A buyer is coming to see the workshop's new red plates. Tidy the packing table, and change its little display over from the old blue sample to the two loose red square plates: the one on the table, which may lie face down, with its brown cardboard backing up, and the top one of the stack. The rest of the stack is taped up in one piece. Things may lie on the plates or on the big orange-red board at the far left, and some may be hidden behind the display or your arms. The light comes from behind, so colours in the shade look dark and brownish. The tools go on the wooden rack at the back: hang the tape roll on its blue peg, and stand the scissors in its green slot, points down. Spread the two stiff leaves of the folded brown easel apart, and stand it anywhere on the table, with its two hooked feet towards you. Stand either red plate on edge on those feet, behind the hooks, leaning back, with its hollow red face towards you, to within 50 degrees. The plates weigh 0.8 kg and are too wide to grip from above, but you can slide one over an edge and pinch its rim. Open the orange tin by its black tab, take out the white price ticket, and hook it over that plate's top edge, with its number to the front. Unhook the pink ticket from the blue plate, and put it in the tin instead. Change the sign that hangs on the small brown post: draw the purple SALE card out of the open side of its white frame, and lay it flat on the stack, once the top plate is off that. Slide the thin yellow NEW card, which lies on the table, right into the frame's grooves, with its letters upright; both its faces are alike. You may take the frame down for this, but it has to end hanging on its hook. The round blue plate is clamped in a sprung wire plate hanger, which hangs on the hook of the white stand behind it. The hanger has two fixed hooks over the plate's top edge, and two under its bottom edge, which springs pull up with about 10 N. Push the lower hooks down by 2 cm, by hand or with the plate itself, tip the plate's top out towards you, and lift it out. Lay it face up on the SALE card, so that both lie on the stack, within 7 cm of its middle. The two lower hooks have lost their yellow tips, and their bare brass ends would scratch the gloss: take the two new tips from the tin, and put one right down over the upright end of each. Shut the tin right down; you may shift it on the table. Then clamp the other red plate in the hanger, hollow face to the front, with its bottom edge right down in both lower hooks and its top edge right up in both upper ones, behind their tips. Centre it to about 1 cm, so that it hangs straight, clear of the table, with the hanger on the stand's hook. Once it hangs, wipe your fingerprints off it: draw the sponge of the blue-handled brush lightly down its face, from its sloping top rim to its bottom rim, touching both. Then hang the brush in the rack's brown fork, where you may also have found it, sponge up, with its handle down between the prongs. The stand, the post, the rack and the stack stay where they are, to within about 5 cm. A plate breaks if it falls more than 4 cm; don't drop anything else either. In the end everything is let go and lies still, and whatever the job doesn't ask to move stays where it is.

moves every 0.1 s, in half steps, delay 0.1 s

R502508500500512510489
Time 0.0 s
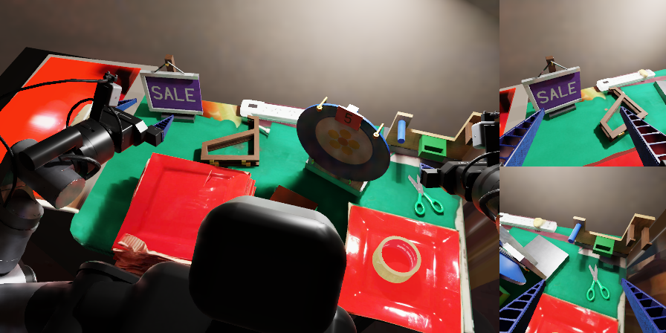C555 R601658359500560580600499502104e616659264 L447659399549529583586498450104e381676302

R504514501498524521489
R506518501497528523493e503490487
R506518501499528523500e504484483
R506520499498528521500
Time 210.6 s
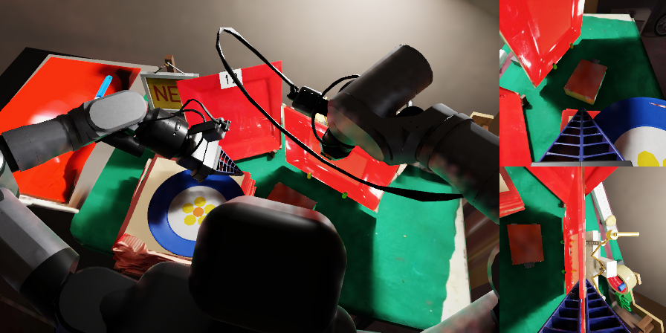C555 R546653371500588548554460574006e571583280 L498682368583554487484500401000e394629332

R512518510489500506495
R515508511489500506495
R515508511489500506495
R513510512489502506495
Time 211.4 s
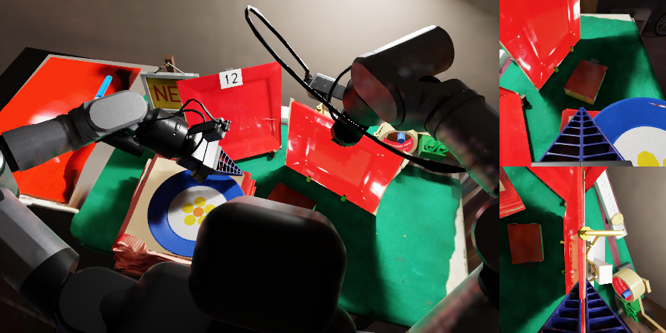C555 R550655377492592537556473578006e573588290 L498682368583554487484500401000e394629332

R504496499
R503490495e505506505
R501488496e505506505
R503488497
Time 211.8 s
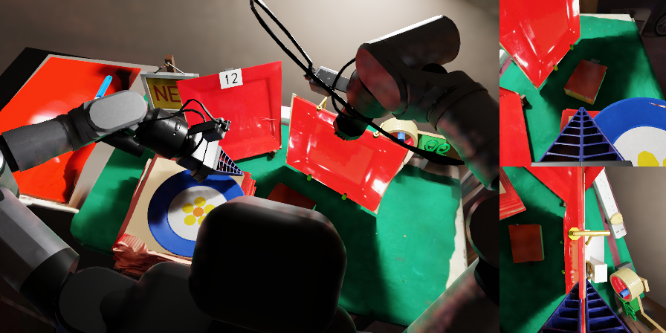C555 R551653378492593536556475579006e573589292 L498682368583554487484500401000e394629332

R503488497
R501494496
R501502496
R501502496
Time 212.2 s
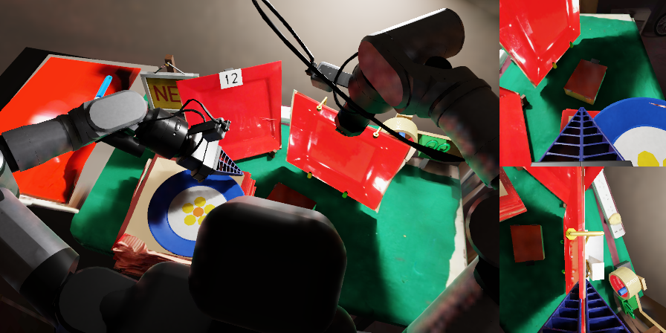C555 R551651378491593536557475578006e573590292 L498682368583554487484500401000e393628332

R501502496
R501502496
R501502496
R501502496
R501502496
R501502496498498500515 L472492512500486502540
R501502496498498500515 L446486526501472504540
R502500500500500500512 L452488523503476503540
R502472491 L454492516503480503540
R506444480 L447492520501476504540
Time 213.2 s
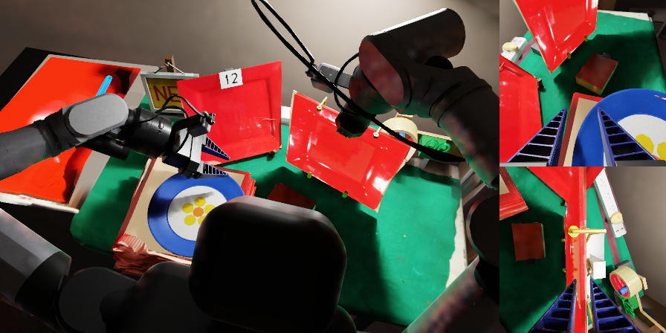C555 R552650376492594534556476579020e573589292 L489679373583556500500501400051e388626324

R504436481 L447490522501474504533
R490454472501496504500 L445492522503474503517
R477468458499492504500 L440494523503472503506
R477476460499490504500e501482465 L447498520502476502500
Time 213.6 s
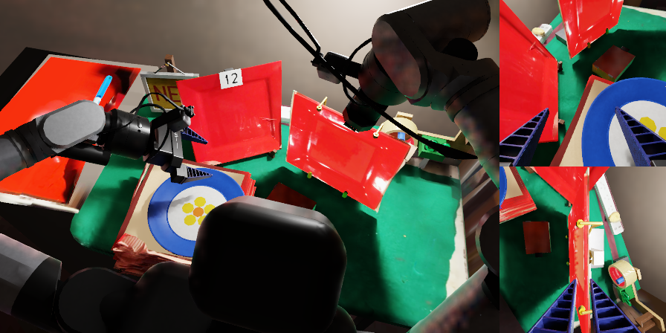C555 R551640371490593534556476580020e573587288 L477678378580558517519502402091e383623314

R474504456501488506514e511484457 L447500520502478502500
R473528453503488505514 L437502522503474503500
R471536451499488506508 L441502521503474503500
R470538455501486506500 L441504519502476502500
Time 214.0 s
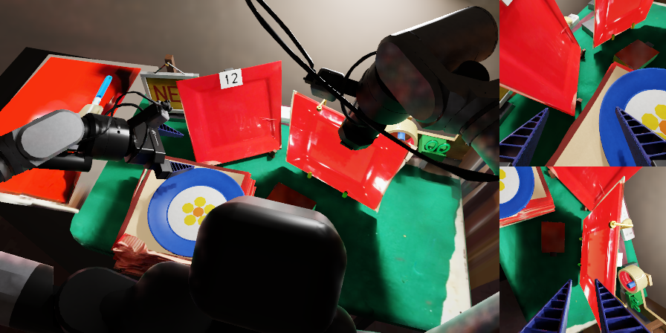C555 R546641361484593534550478584034e577585279 L465677383574559533537505407092e380621305

R466542456504486507500 L435506522502474502500
R468540458504486507500 L437508522500474502500
R470542457504486507500e524504462 L441508519502476500500e503478469
R468544458506486507500e524506462 L435508522504474499500e505474468
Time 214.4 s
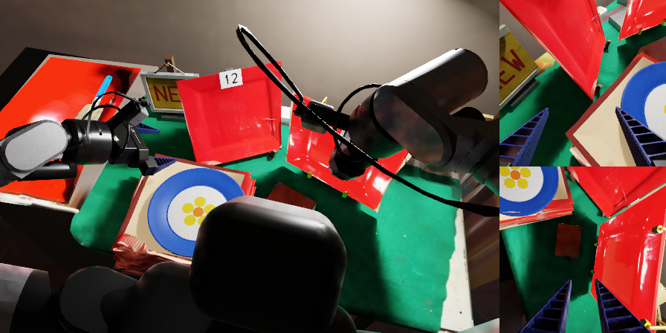C555 R539649353476591534543479588034e583587272 L452678387566558547553507416092e378619297

R470544457506488507500 L435510522502474502500
R472542457506488507500 L439510521502474502500
R472544455504488507500 L435512522502474502500
R472544457504488507500 L435514520502476500500
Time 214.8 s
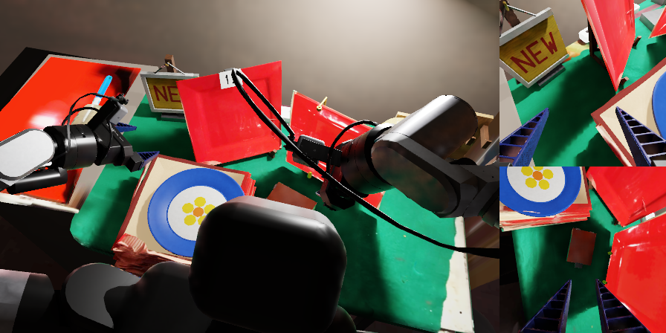C555 R534657346469588535537477590034e588588267 L440679392557557559567509426092e379616292

R484526475503492503500 L433514521504474499500
R494510491 L431514521504474499500
L432516519504474499500
L429516522504474499500
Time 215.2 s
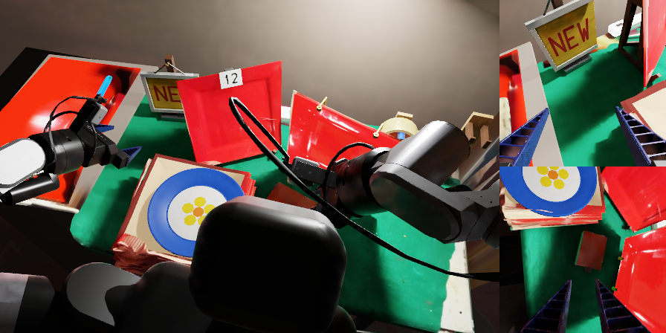C555 R531662340465587535532477592034e591591264 L425682397544555571580511441092e380614289

L429516520504476499500
L429516522505474497500
L456508514504484499500
L457508511503486497500
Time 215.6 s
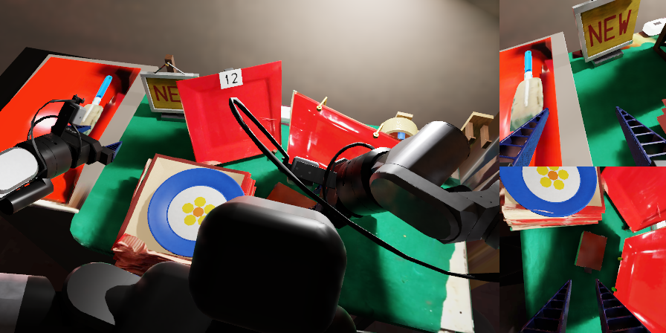C555 R531662340465587535532476592034e591591264 L411684401532552579589512457092e379615288

L443508519505480497500
L435510520505476497500
L456508514503484497500
L463510510503488497500
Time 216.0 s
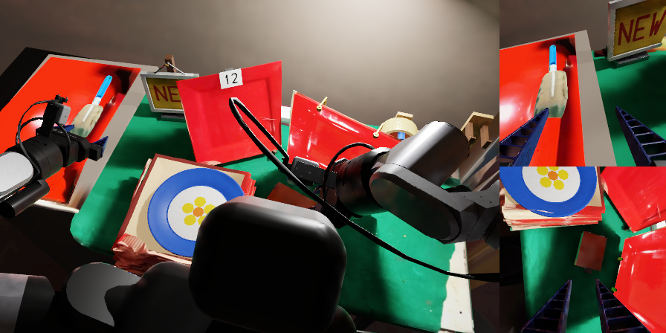C555 R531662340465587535532476592034e591591264 L400686405522548585594512469092e379616288

L466504514505488497500
L468504511503490497500
L475502509502492498500
L481502508502492500500
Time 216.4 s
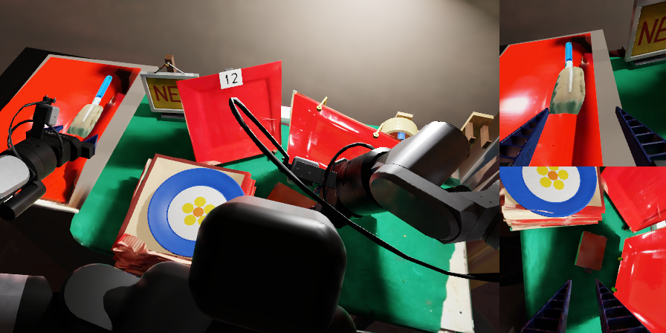C555 R531662340465587535532476592034e591591264 L393687406516546587597511477092e378618288

L485502505502494500500
L489504505502496498500e496512499
L489502505
L491502504502496498500
